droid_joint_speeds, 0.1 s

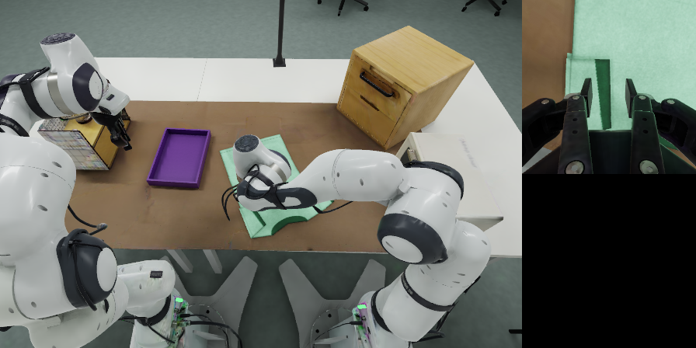R joints 43 12 9 -119 -4 130 24, 358 72 67, 5 -1 -100, 53 -85 4, 36. L joints 9 -25 -1 -120 -2 93 78, 403 462 338, 0 -3 -100, -92 -39 1, 34. Camera -165 16 1008, 56 2 -83, 3 -100 -1

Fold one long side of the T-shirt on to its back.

[-0.02, 0.05, 0.00, -0.01, 0.03, 0.07, 0.02, 0.60, 0.01, -0.01, 0.02, 0.00, 0.01, -0.01, 0.02, 0.62]
